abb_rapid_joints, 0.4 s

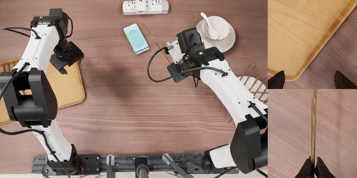R joints 17 92 66 -46 -4 -14, 332 -134 109, 27 14 -95, 50 -86 2, 4. L joints 0 116 92 -72 0 -43, 362 262 84, -10 -1 -99, 70 -71 -7, 62. Camera 16 18 889, 30 1 -95, -1 -100 -1
T_ROB_R: MoveAbsJ [17.4,92.2,66.2,-46.1,-3.6,-13.8], vmax, fine, tool0;
T_ROB_R: g_MoveTo 3.7;
T_ROB_L: MoveAbsJ [0.1,115.6,92.3,-72.3,0.4,-42.7], vmax, fine, tool0;
T_ROB_L: g_MoveTo 61.7;

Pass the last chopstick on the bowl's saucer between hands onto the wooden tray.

T_ROB_R: MoveAbsJ [25.1,93.1,66.1,-44.6,-7.2,-19.6], vmax, fine, tool0;
T_ROB_R: g_MoveTo 0.0;
T_ROB_L: MoveAbsJ [-5.9,112.8,96.3,-74.5,0.9,-55.5], vmax, fine, tool0;
T_ROB_L: g_MoveTo 67.2;
